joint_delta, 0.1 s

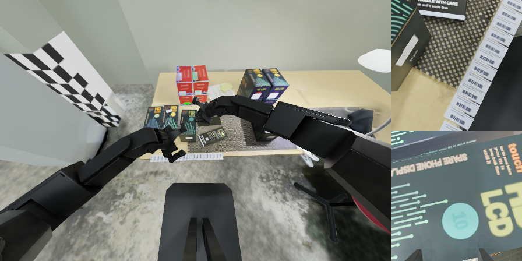R joints -50 21 75 -71 -51 27 34, 577 24 137, 14 66 -74, 97 -24 -3, 34. L joints 11 -38 -41 115 38 -15 -64, 411 104 158, 24 -47 -85, -88 -47 1, 98. Torso joints 13. Base. Camera 217 26 627, 50 1 -87, 1 -100 0

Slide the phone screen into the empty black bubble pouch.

R484518516555541619394519 L505539478500472511490501 B500500500
